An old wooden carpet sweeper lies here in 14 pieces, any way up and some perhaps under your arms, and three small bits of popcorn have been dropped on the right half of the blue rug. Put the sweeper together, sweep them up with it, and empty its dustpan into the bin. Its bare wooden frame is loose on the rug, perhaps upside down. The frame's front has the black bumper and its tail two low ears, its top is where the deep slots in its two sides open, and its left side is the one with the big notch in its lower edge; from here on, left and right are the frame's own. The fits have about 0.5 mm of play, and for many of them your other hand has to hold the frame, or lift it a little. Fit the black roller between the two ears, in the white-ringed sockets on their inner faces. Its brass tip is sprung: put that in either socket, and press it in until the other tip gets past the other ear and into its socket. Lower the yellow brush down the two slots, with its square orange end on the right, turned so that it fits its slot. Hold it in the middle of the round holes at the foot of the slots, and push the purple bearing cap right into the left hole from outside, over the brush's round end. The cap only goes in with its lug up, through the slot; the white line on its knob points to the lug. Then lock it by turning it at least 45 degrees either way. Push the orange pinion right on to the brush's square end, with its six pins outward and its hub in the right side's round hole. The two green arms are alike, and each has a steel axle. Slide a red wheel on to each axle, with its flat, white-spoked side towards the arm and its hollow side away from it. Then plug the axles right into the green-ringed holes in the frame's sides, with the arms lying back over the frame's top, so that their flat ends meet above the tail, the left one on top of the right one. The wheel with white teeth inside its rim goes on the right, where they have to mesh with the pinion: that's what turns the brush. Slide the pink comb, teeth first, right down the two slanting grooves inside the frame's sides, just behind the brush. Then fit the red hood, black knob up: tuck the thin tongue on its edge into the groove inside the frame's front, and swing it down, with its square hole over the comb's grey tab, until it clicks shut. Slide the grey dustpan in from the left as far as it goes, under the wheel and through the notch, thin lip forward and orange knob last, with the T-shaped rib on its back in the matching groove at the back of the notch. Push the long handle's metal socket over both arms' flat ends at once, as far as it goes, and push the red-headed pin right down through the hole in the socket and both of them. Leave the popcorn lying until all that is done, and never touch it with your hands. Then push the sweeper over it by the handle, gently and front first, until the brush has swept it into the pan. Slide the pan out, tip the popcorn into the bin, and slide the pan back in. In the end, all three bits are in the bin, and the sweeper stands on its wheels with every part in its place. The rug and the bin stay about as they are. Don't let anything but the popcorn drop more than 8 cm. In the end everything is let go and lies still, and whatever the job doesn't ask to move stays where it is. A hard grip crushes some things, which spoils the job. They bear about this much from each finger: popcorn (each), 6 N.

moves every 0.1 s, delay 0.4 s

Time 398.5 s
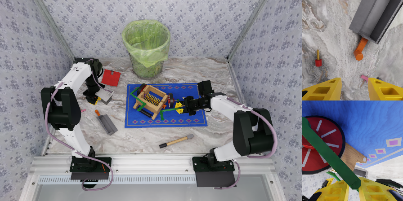C560 R532697350427567513515535408010 L424690358492598483458481411028

R502496507 L554483522519509480500
R501496507 L551482521518508481500
R501497506 L554481523519508480500
R500497505 L556480524520509478500
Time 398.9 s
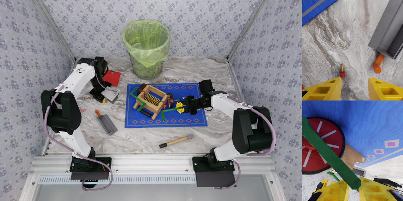C560 R533697350427567512518535408010 L436688360504600493450496414028

R500497504 L552481522519508480500
R500497504 L551484522519508480500
R499497504 L549486523518507481500
R499497503 L544487522517506482500
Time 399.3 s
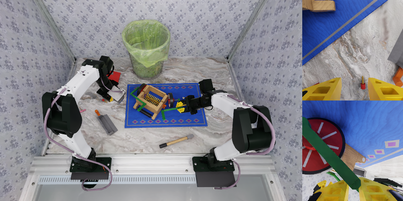C560 R534696351427567511517534408010 L447687362516599501443510418028

R499498502 L537490522515504485500
R499499502 L530493521512502487500
R499499502 L526494520511501489500
R499499502 L523492518509501490500
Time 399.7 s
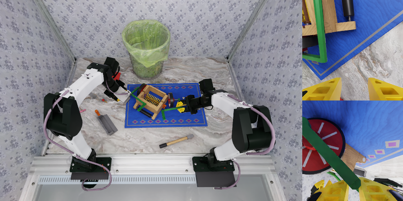C560 R534696351427567511517534408010 L458688364527596508439523424028

R499499502 L522494516508500490500
R499499502 L522496515507500491500
R499499502 L522499514506500491500
R500499502 L522500514506500491500
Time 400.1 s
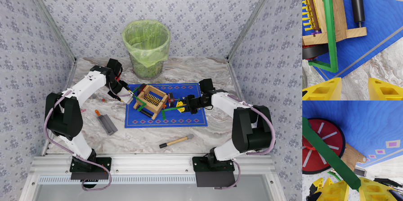C560 R534696351427567512517535408010 L462690366531594512438529427028

L521501514505499492500
L520502514505499492500
L520500514505499492500
L518498513505500492500
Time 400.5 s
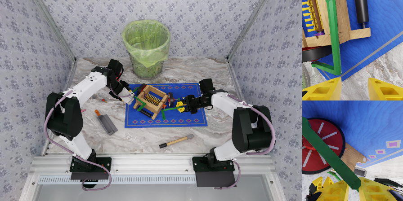C560 R534696351427567512517535408010 L463690367532594514438532428028

L517497513504500492500
L517496512504500492500
L517496512504500493500
L517495512504500492500
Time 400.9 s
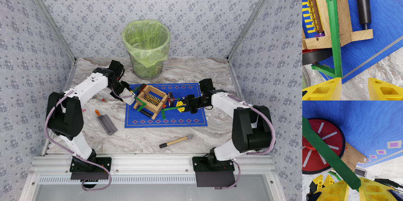C560 R534696352427567512517536408010 L464692367533593514438533429028

L515495512504500493500
L512495510504499495500
L508495508504499497500
L505496506503500498500
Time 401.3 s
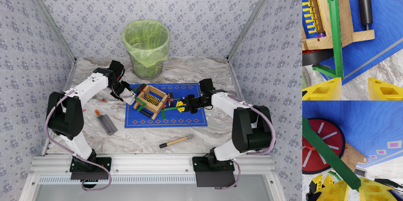C560 R534696352427567512518536408010 L465692368534593514438533429028

L501497504
L499498502
L498498501
L498498501
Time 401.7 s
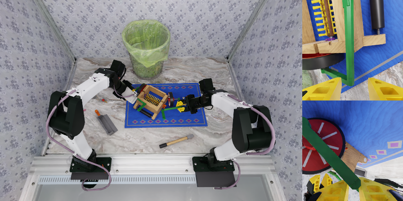C560 R534696352427567512518536408010 L468692370538591517440538429028

L498499501
L498499501
L498499501
L498499501
L499499500
hold
L501504501
L502508503500499500500
L503511504
L502512504
L503513503
L503513502
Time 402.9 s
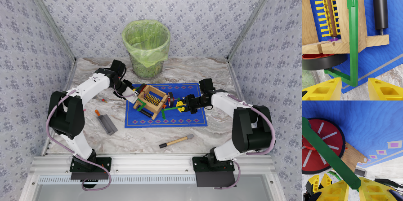C560 R534696352427567512518536408010 L469691370539590518441539430028

L504515501
L504515499
L504515498
L503513496
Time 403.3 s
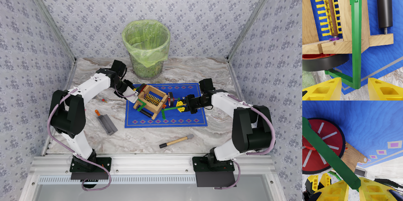C560 R534696352427567512518536408010 L470693372539590519441540430028

L502513495
L501512494
L501512494497499501500
L501513493497499501500
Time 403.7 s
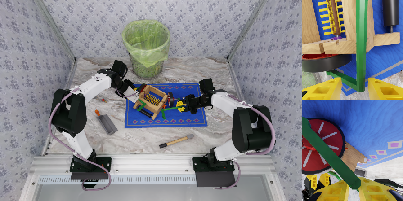C560 R534696352427567512518536408010 L470694374540590520441541431028

L501512493497499501492
L500511494497499501492
L500506497498500500495
L499502500
hold
